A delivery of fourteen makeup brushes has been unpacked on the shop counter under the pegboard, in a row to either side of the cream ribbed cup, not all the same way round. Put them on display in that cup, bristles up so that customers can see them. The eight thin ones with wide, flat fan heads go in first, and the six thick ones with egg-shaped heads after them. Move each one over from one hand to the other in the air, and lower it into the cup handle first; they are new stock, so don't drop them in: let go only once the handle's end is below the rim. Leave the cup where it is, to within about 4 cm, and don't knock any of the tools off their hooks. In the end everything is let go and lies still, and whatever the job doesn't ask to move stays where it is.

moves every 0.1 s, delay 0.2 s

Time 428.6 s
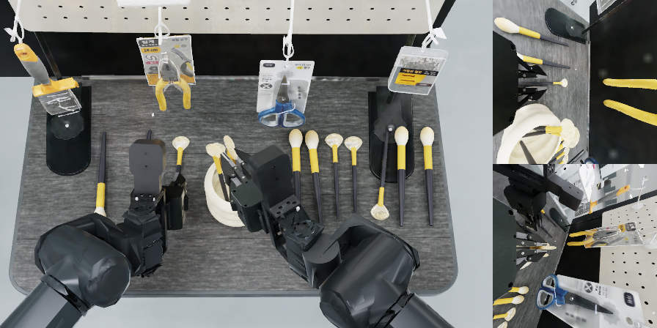C567 R497741355452542577586504551007e582703251 L471769357506572569600496495018e420705253

R500507501 L501507507498499502500
R499506500 L501506505498499501500
R499505500499500499494 L502505505498499501500
R499506500 L501505505498500501500
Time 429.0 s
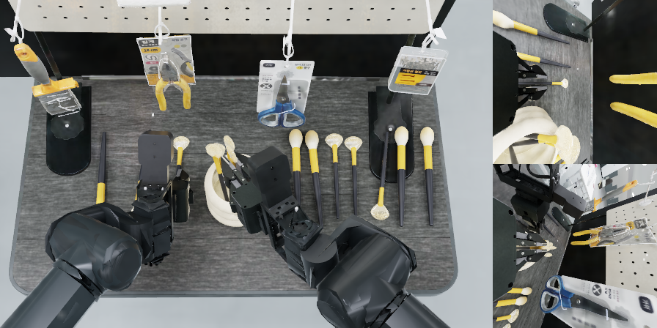C567 R497744355452543577586505551007e580704251 L471773360503575566600498497018e425704257

R500505501 L501505505498500502500
R500503501 L499504504
L500501502
hold
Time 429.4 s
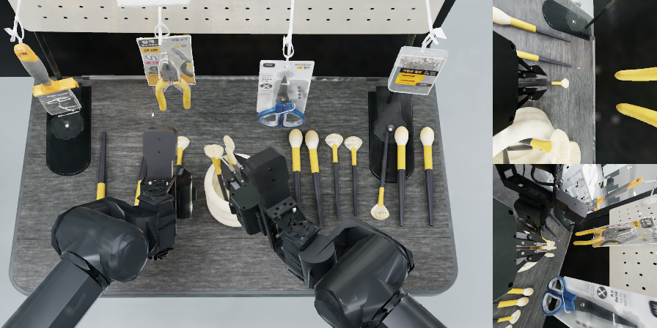C567 R497746355453544576586504551007e580704251 L472775361502576565600500497018e427704260

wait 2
L500502501
L500505501
L500507501500501500500
L500508500
